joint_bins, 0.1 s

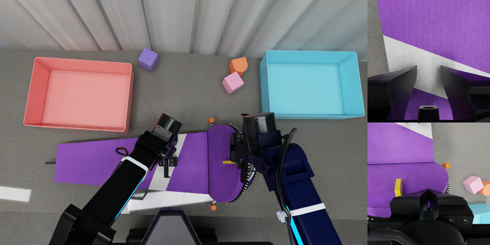R joints 12 98 81 -58 -2 102, 362 -161 238, 21 14 -97, 98 -2 21, 0. L joints -29 125 83 -39 12 -120, 351 6 91, 0 -25 -97, -100 0 1, 31. Camera 307 -1 897, 17 -3 -98, 1 -100 3

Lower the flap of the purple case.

115 129 119 136 125 115 0 128 128 128 128 128 128 97
